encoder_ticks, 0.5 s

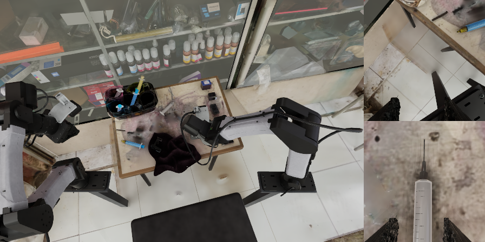R joints 67 110 59 -14 32 50, 239 -64 16, 63 12 -77, 17 -98 -1, 40. L joints 13 45 60 -88 16 45, 132 384 198, 33 -20 -92, -58 -82 -3, 40. Camera -182 1 837, 48 1 -88, 0 -100 -1
2815,3301,2720,1891,2410,2615,40,2191,2564,2731,1052,2227,2565,40

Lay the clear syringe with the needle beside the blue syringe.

2814,3301,2720,1891,2410,2614,40,2206,2570,2732,1044,2242,2586,40
